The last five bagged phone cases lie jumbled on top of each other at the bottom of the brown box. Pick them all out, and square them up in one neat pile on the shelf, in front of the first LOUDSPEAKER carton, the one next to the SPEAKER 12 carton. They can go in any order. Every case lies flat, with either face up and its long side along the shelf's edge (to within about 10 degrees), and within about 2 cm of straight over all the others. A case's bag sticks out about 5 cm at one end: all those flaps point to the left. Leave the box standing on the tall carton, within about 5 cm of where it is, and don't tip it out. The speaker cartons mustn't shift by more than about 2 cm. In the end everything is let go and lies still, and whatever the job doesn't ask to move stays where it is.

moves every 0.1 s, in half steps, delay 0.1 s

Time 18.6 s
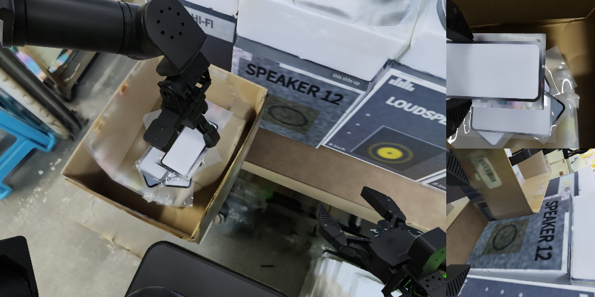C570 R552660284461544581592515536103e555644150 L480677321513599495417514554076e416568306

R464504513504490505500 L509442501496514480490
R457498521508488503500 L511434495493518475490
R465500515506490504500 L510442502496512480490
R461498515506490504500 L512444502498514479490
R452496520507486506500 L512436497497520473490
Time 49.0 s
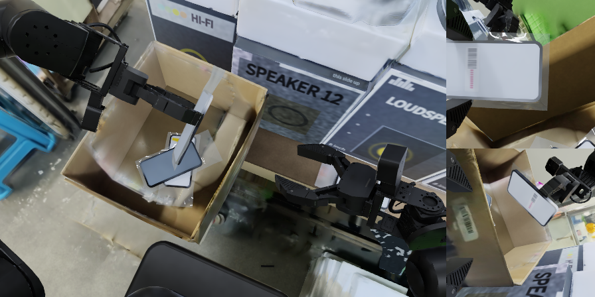C570 R525654298421540546559529575090e580641184 L485646318587543475481576563077e379574289

R453462518500500526500 L521478489511514474490
R460470513500500522500 L517486488507512480490
R456466514497498523500 L517472488506512478490
R441454519495496528500 L523452488510514472490
R425442523496496532500 L527438491512512467490
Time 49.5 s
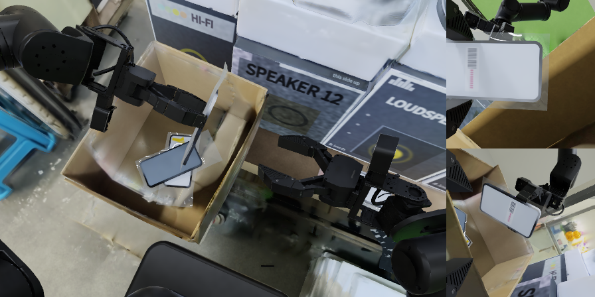C570 R512645301413522545550543575090e572646190 L491638316591525467506571570077e379576289

R423442522496494532500 L527432486511512465490
R430448519495494530500 L525434487512512467490
R439452520496496526500 L523438488511510469490
R455466513497496519500 L518456490508506477490
R471478508498496512500 L511472491504504485490
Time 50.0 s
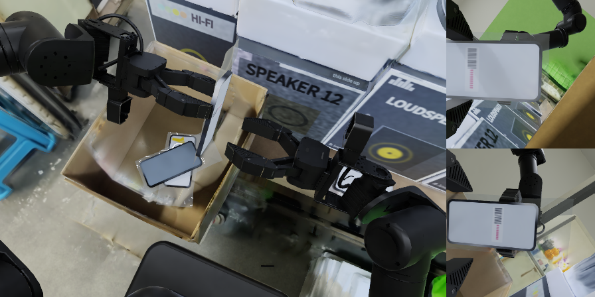C570 R496633306409502540535556575090e561650199 L497623314592502461531559575077e379578289

R486492504498498505500e507496506 L506486493501502493490
R494496501e513496499 L502496495
R502504499
hold
hold
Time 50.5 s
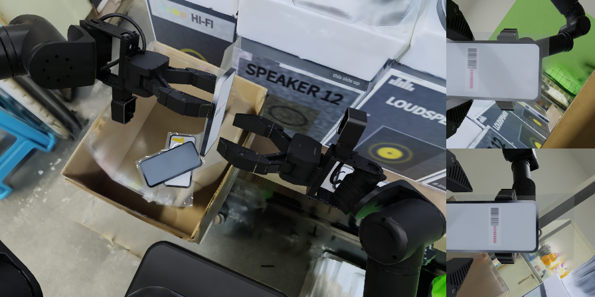C570 R494632306408500540533557575090e560650201 L497621313592500460533557575077e380578290

R495502504
R488504507
R479502511500502500500
R471502514e502498506
R476500510e513494505
R486504504
